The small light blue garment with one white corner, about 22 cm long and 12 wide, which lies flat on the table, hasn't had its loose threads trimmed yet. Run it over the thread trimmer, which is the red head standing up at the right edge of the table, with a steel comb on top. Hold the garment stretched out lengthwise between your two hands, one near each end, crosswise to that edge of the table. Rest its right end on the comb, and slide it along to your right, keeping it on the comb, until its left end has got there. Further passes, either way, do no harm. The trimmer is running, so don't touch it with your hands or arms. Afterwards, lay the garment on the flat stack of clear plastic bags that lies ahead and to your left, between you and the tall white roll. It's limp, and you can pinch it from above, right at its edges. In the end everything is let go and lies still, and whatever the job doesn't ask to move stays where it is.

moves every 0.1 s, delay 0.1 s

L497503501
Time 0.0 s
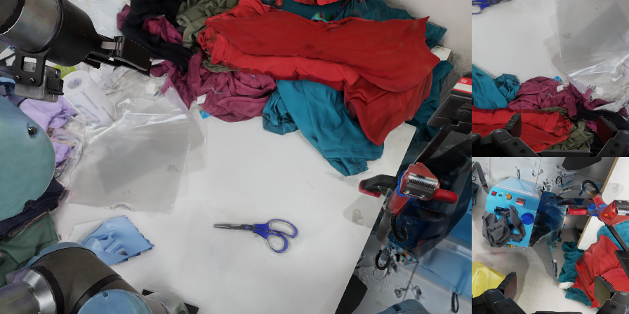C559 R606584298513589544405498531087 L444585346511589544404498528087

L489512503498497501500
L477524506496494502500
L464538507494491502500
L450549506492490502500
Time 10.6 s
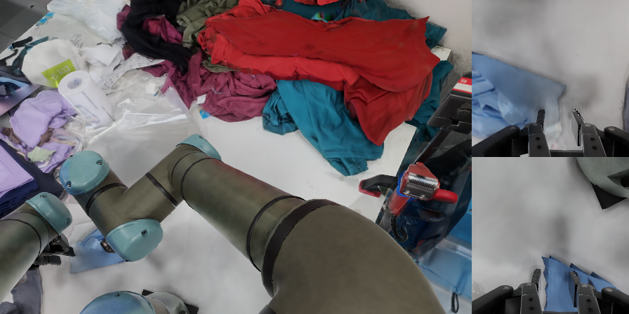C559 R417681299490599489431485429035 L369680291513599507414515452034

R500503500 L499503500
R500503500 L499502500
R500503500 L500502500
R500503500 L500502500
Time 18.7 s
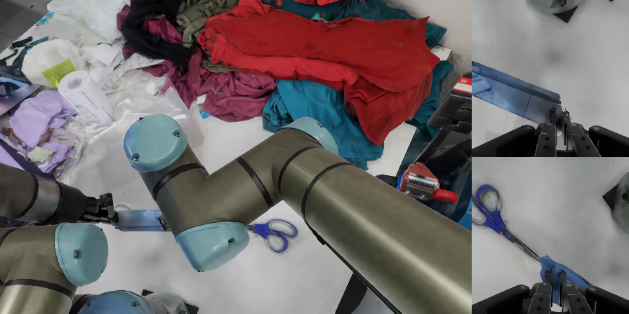C559 R460654303491600501417493445008 L411654305518598513406521474009

R513491502502502500492 L514493506
R514491501 L514492505501503499492
R514492501501502500492 L515492505
R514491501501502500492 L515492505502502500492
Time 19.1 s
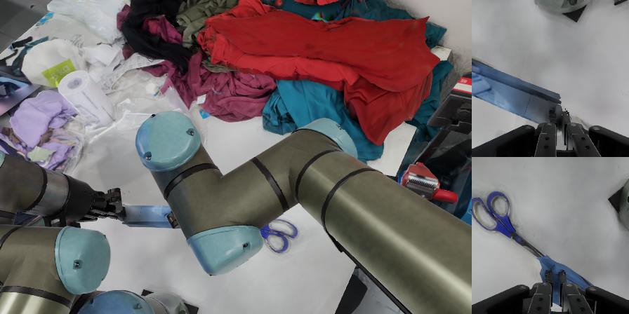C559 R465651303491600503416494447008 L417651307518597514405521477009

R511492501 L512494504
R511492501501502500492 L511494504501502500492
R512493502501502500492 L512495504500502499492
R514492502502503500492 L515493505501503499492
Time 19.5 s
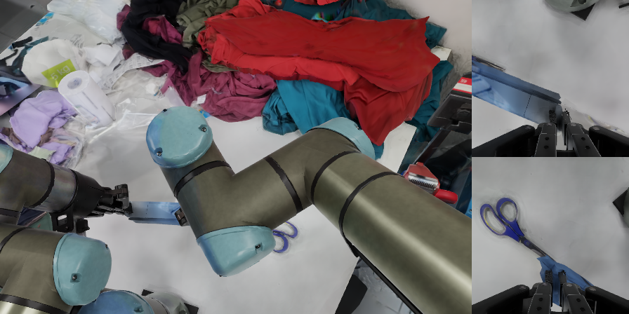C559 R469649303492600504414495449008 L421649309519597515405521479009

R514492501 L515492505
R513491501502502500492 L515492505501502500492
R513491501501502500492 L515492505501502500492
R514491502501503500492 L515493505501503500492
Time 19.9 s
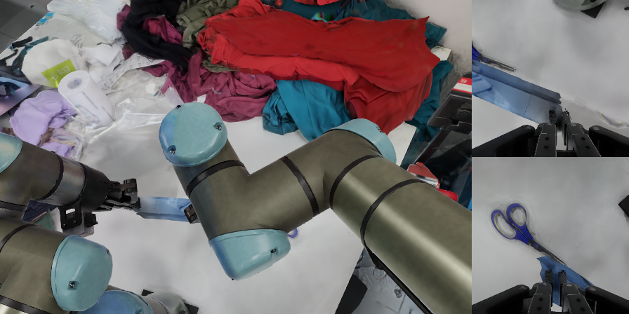C559 R474647304492600505413496451008 L426647310519597515404522482009

R511493501 L511494504
R511493501501502500492 L511494504501502499492
R512493501 L512494504
R514491502502502500492 L515492505501502499492
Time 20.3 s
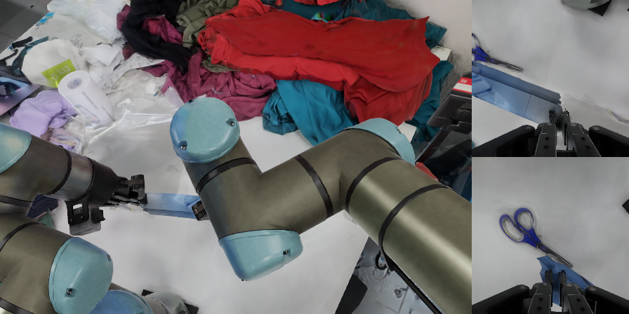C559 R479645304492600506411496454008 L431645312520597516404523485009

R514491501 L515492505501502500492
R513491501502502500492 L515492505501503500492
R514492501501502500492 L515492505
R513492501501503500492 L515492505501502499492
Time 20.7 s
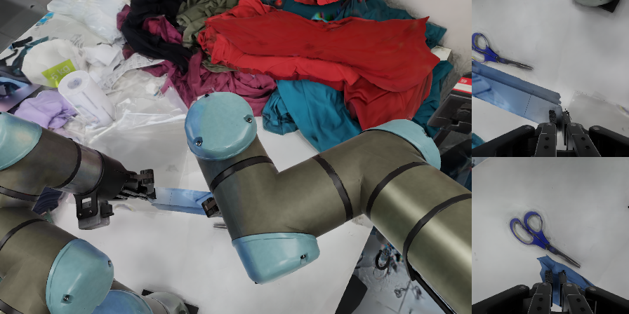C559 R484642304493599508410497456008 L436642313521596516403523488009

R511493501 L512494504
R511493501502502500492 L512494504501502500492
R512493501 L513494505501502500492
R514491502502502500492 L515493505501503500492
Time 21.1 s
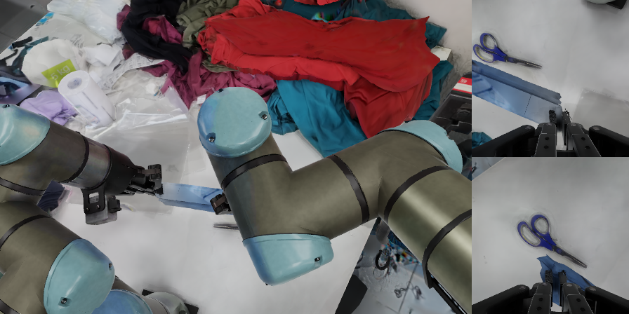C559 R488640305493599509409498458008 L441640315522596517403524490009

R513491502 L515493505
R513492501501503500492 L515492505501502499492
R513492501 L515493505501502499492
R514492501502503500492 L515493505
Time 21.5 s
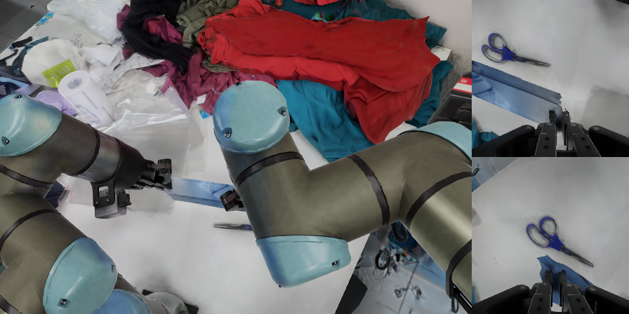C559 R493638305494599510408498460008 L446638316523596517403524493009

R512493501 L513494504500502500492
R511493501501502500492 L512494505501502500492
R512492502501502500492 L513493505
R513491502 L515493505501502499492
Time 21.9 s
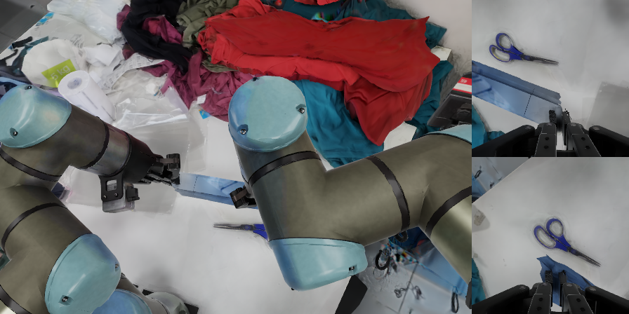C559 R498636305495599511407499463008 L451636318523596517403524496009

R513491502502502499492 L515493505501502499492
R513492501 L515493505501503499492
R513492501501502499492 L515492505
R514492501501502500492 L515493505500502500492
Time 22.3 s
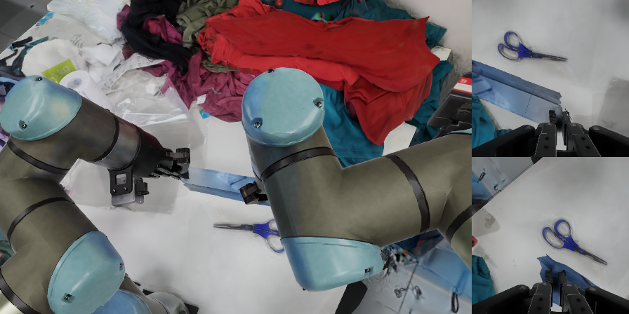C559 R503633306496599513406501465008 L456633320525595518403525499009

R511493501 L513494504501502500492
R511493501502502500492 L513494504
R511493501 L514493504501502499492
R513492501502503500492 L515493505501502499492
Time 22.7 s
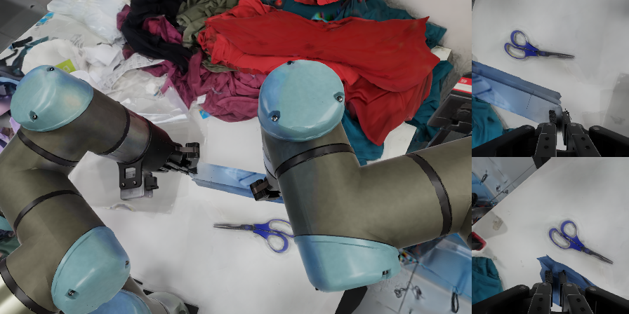C559 R507631306496599514405501467008 L461631321525595518403525501009

R514492501 L515493505501503499492
R513492501501503500492 L515493505
R513492501 L515493505500502500492
R513492501501502500492 L515493505501502500492
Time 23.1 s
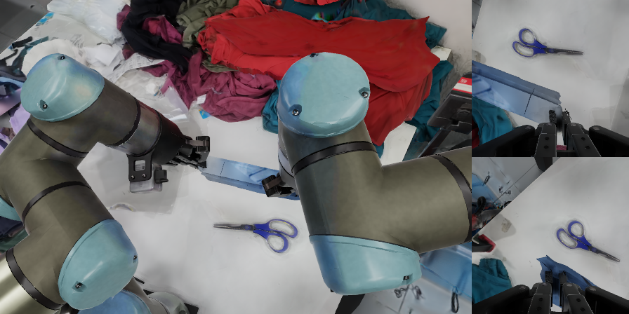C559 R512629307497599515404502470008 L466629323526595518404526504009

R512492501502502500492 L513494504
R511492501 L513493504501502499492
R511493501501502499492 L514493504500502499492
R513492502501502499492 L516493505500503499492
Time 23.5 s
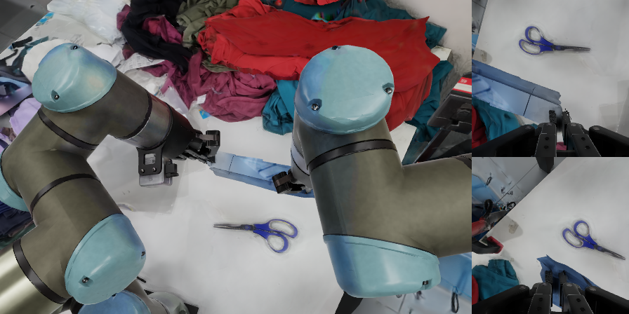C559 R516627307498599516404502473008 L471627324527594519404526507009

R513491502 L516493505501503500492
R513491502502502500492 L515493505
R513491501 L515493505501502499492
R513491502502503500492 L515493505501502499492
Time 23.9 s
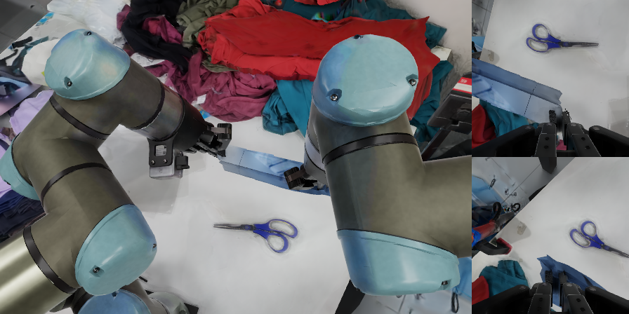C559 R521624307499599517403504475008 L476624326528594519404527510009

R511493501 L514494504
R511492501501502500492 L513494504501502500492
R512492501501502499492 L514494504500502499492
R513491502 L515493505500503499492
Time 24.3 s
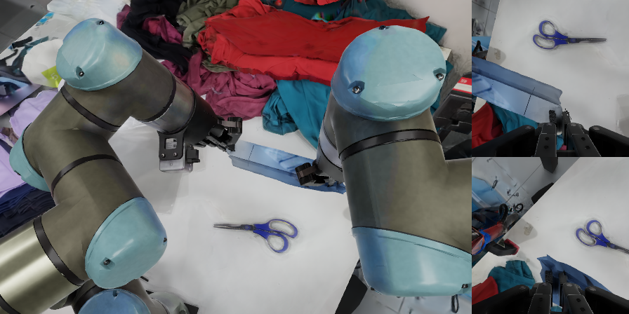C559 R525622308500598518403504478008 L481622327529594519405527512009

R513491502502502499492 L516493504
R513491502502502500492 L515493504501502500492
R512491501 L516493504501502499492
R513492501501502500492 L515493505501503499492
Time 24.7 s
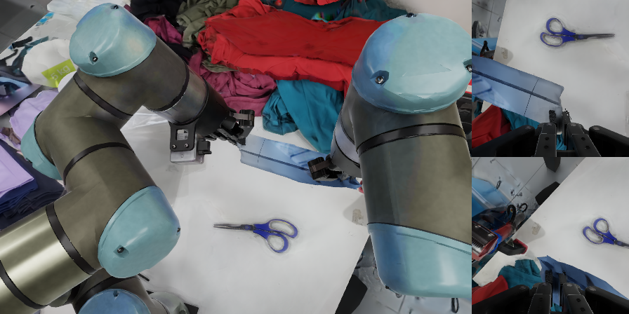C559 R530620308501598519402505481008 L486620329530593519405528515009

R511492501 L514494504
R511492502501502500492 L513494504501502500492
R510492501501502499492 L513494504501502500492
R511492501 L513493504
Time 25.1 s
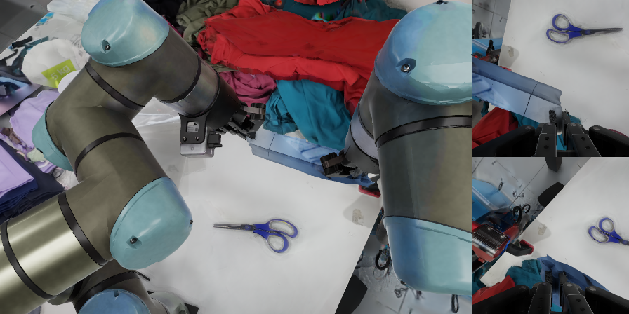C559 R535618308502598520402506483008 L491618330531593519406528518009

R510493501502502499492 L512494504501502499492
R509493502 L511495503
R507494502 L510496503
R507495501501501500492 L510496503500502500492
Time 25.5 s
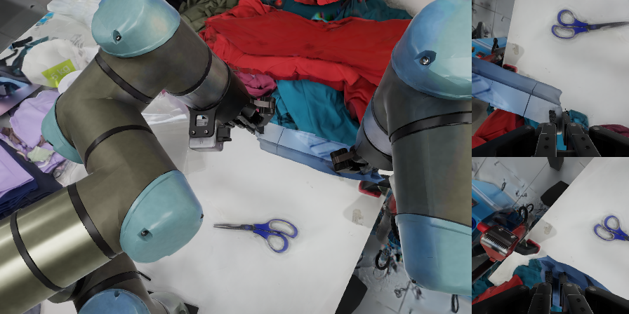C559 R538616309504598521401507485008 L495616332532593519406529520009

R506494501 L509496503
R506494501 L508496502
R505495501501501500492 L506497502
R505495501 L506497502500501499492
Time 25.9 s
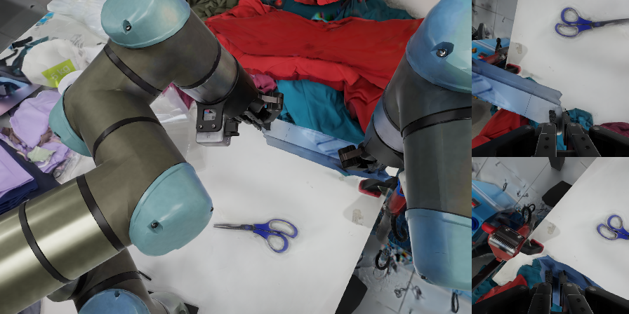C559 R541615309504598521401507486008 L498615332533593519407528522009

R504495500 L505498502
R503496500 L504498501
R502497500 L504498501
R502497501501501500492 L504498501
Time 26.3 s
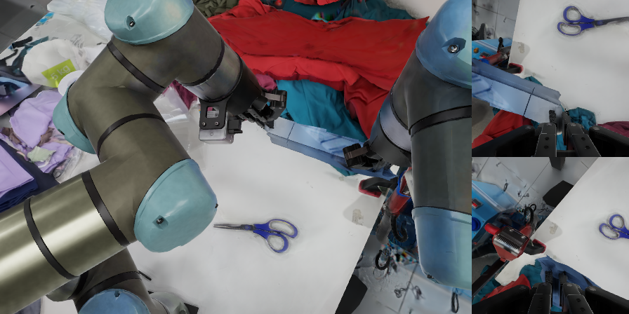C559 R542614309504598521401507487008 L499614333533592519407529522009

R503496501 L505498501
R503496501 L504498501501501500492
R503496501 L504498501
R502496501 L503498501
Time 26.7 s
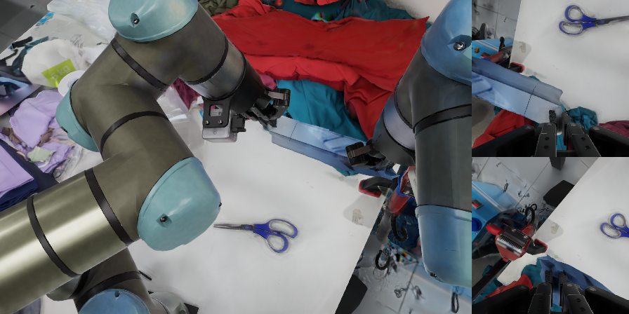C559 R543614309504598521401507488008 L501614333533592519407529523009

R501496501 L503498501
R502496501 L504498502
R502497500501501500492 L504498502
R502497500 L503498501
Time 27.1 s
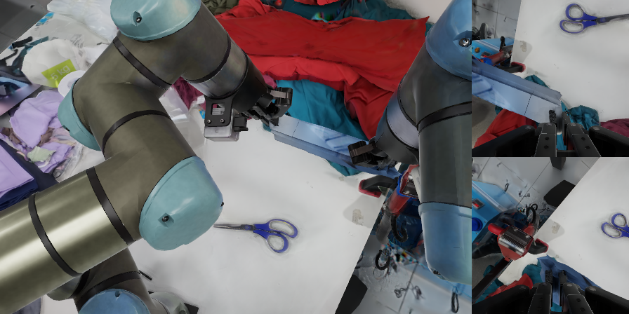C559 R544613309504598521401507488008 L502613334534592519407529523009

R502497500 L503498501
R502497501 L503499501
R502497501 L503498501500501500492
R502496501 L503498501
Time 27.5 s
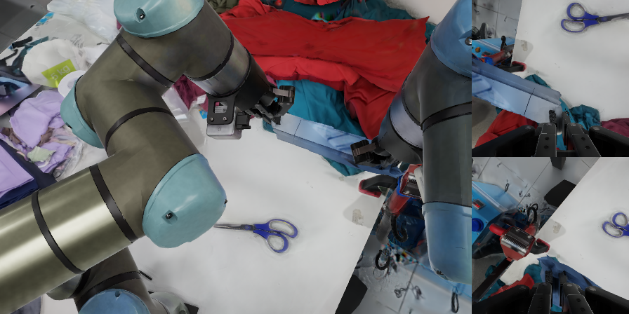C559 R545613309505597522401507489008 L502613334534592519407529523009

R502497500 L503498501
R501497500 L502500500
R500498500
hold
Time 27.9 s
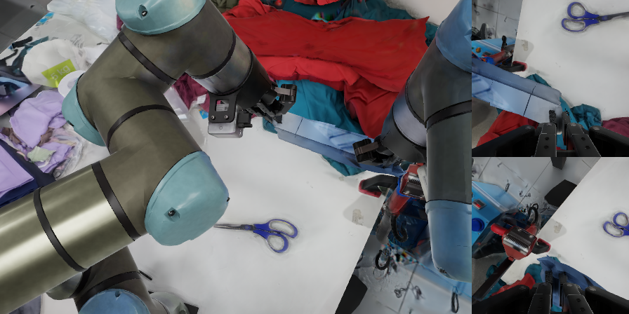C559 R545613309505597522401507489008 L503613334534592519407529524009

hold
hold
hold
hold
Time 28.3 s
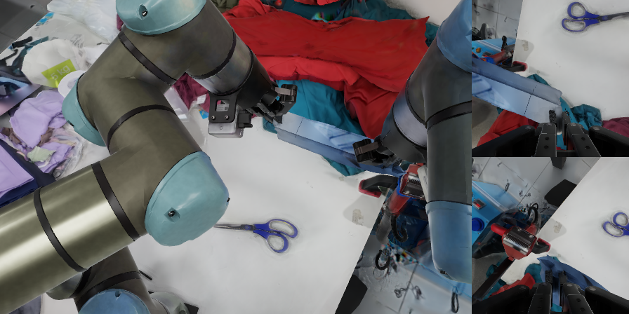C559 R545612309505597522401507489008 L503613334534592519407529524009

hold
hold
hold
hold
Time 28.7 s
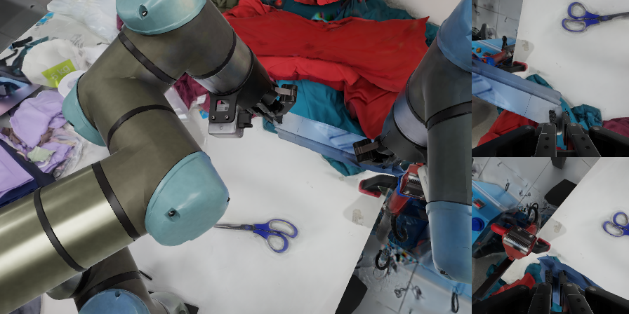C559 R545612309505597522401507489008 L503613334534592519407529524009

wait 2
R506501500 L506501500
R511502499 L512502499
R511503499 L511502500
R510503498 L511501500
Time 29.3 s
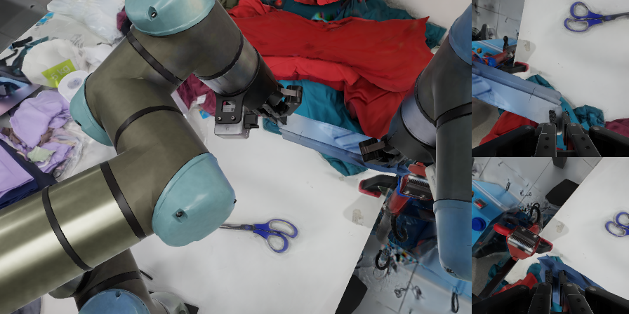C559 R548612309505597523401507489008 L506613334534592518407529524009

R512504499 L512501500
R516504498 L516502499
R516505498 L516502499
R511503498 L512501500
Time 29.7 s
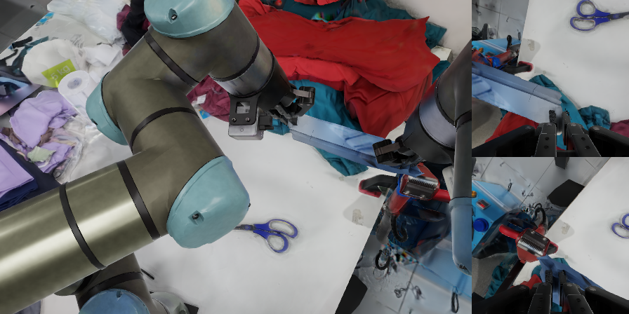C559 R552613309505597523401507489008 L510614333534592519407529524009

R511504498 L512502499
R512505498 L513503499
R515507497 L516504498
R514506498 L515503499
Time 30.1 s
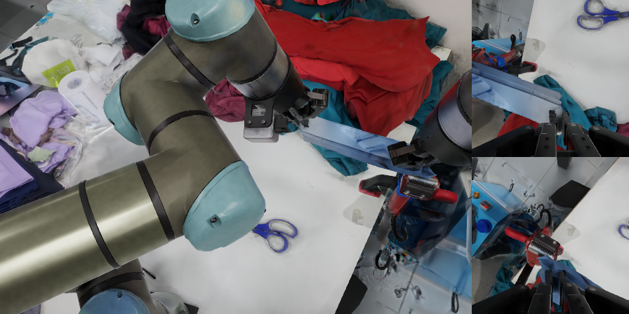C559 R557615309505597523401507489008 L515616333534592519407529524009

R513508496 L513505497
R512509495 L511507496
R510510493 L510509495
R508508495 L508508496
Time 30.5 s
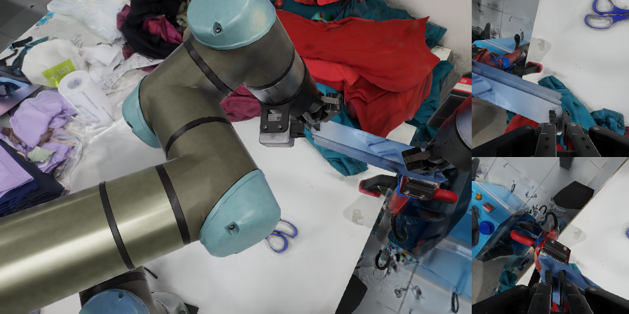C559 R562617307505597523401507489008 L520618331534592519407529524009

R506509495 L507508495
R505509495 L505507495
R504508494 L504507495
R504507495 L503506496
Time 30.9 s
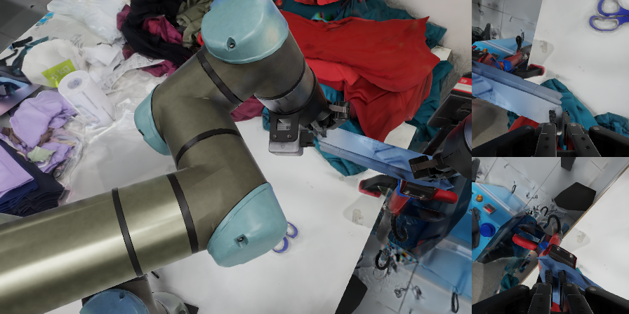C559 R564620305505597522401507489008 L523620330534592519407529524009

R503507495 L503506496
R502505497 L502504498
R500504496 L501504498
R499505496 L500504497
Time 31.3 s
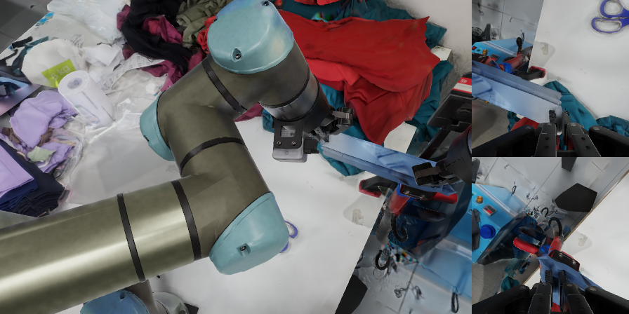C559 R565622304505597523401507489008 L524622328534592519407529524009

R499506495 L499505496
R499505496 L499503497
R499504497 L499502497
R499504497 L499502497
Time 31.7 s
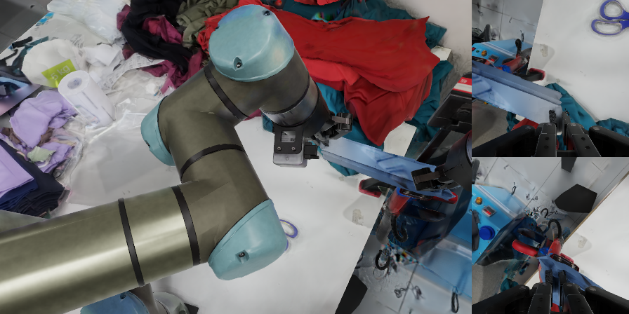C559 R565623303505597523401507489008 L524624327534592519407529524009

R500504497 L499502497
R500504497 L499502498
R499504497 L499502499
R499503498 L499501499
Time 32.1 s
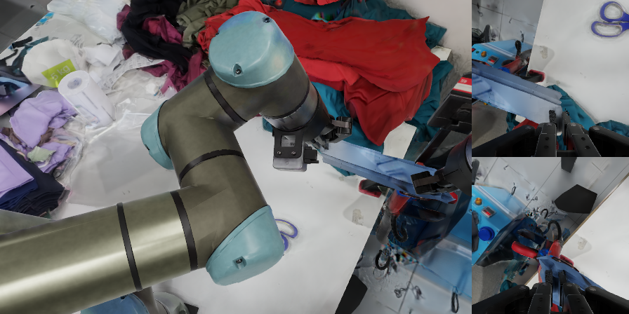C559 R565624302505597523401507489008 L523625326534592519407529524009

R499502498 L500501499
R500502498 L500500499
R499503498 L499501499
R499504498 L499501498
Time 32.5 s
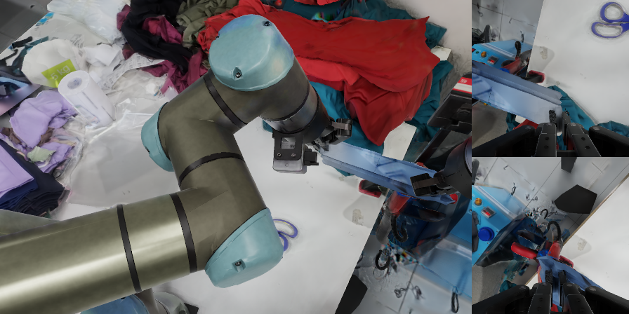C559 R565624301505597523401507489008 L523625326534592519407529524009

R499504498 L499502498
R499503497 L499501498
R499503497 L499502499
R499503497 L499501498
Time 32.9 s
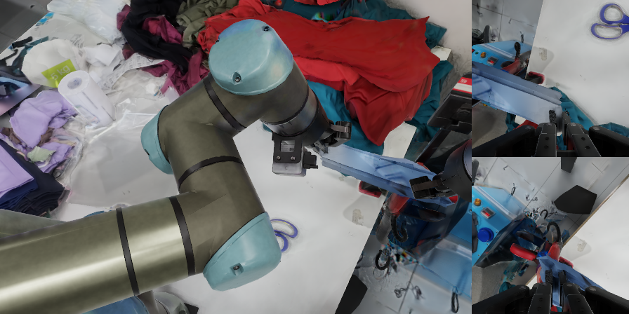C559 R565625301505597523401507489008 L523626325534592519407529524009

R499504497 L499501499
R500502498 L499500499
hold
hold
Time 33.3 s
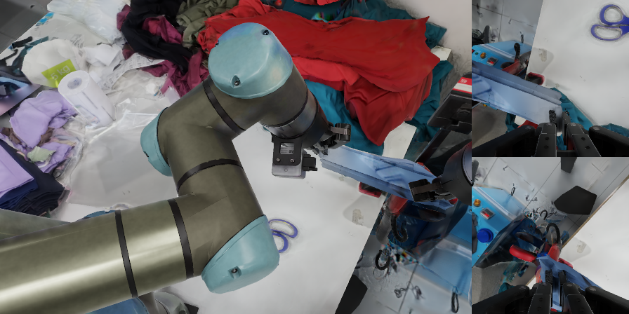C559 R565626300505597523401507489008 L523627324534592519407529524009

hold
hold
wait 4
R504501498 L505500497
R509501495 L509501494
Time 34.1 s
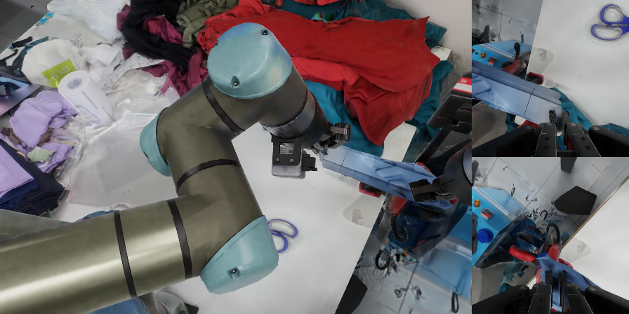C559 R565626300505597522401507489008 L523626324534592519407529524009

R513501492 L514500492
R514500491 L515499493
R514500491 L515499492
R511500493 L512500493
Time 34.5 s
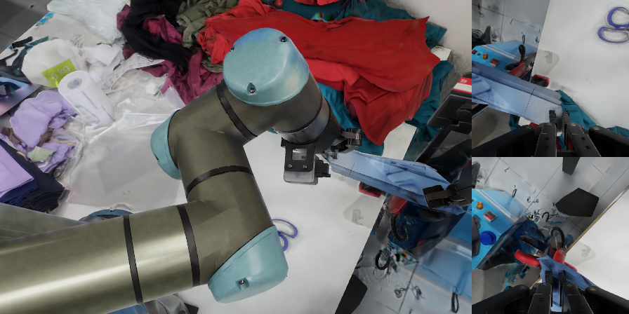C559 R569626297505597522401507489008 L527627321534592519407529524009

R511500493 L513500493
R512500493 L514499493
R514500492 L515499492
R512500493 L512499493
